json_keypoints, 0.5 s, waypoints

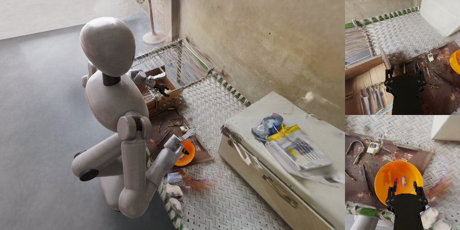R 267 -254 130, 43 7 -90, 16 -99 0, 58. L 410 201 220, 69 -37 -62, -47 -88 0, 68. Camera -70 -630 1181, 32 51 -80, 85 -53 1
{"right": {"points": [215.2, -261.8, 238.5, 260.6, -215.5, 130.4, 273.0, -292.0, 130.6]}, "left": {"points": [326.9, 245.3, 294.1, 389.1, 161.7, 219.9, 430.9, 239.4, 219.9]}}

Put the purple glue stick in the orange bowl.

{"right": {"points": [217.4, -263.1, 262.2, 267.6, -210.4, 156.9, 281.2, -298.7, 157.1]}, "left": {"points": [326.9, 245.3, 293.9, 388.8, 161.3, 219.7, 431.2, 239.9, 219.7]}}
